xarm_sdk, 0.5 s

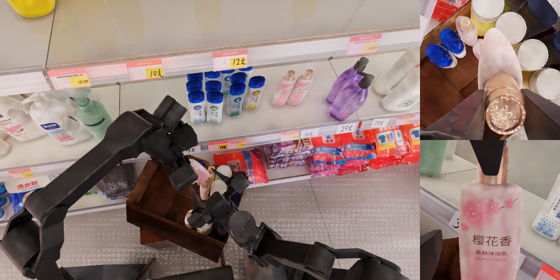R 262 -59 116, 84 52 -14, 53 -78 32, 78. L 310 -3 146, 5 -34 -94, -90 -43 11, 17. Camera 56 -58 781, 45 -3 -89, -6 -100 1
right.set_servo_cartesian([261.9, -58.7, 116.5, 113.9, -69.5, 98.9])
right.set_gripper_position(769)
left.set_servo_cartesian([309.7, -3.1, 146.1, 173.3, -19.0, -62.4])
left.set_gripper_position(170)

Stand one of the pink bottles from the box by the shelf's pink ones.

right.set_servo_cartesian([259.9, -56.1, 116.1, 114.1, -69.2, 99.2])
right.set_gripper_position(774)
left.set_servo_cartesian([311.2, -4.2, 153.9, 172.0, -19.6, -54.0])
left.set_gripper_position(98)
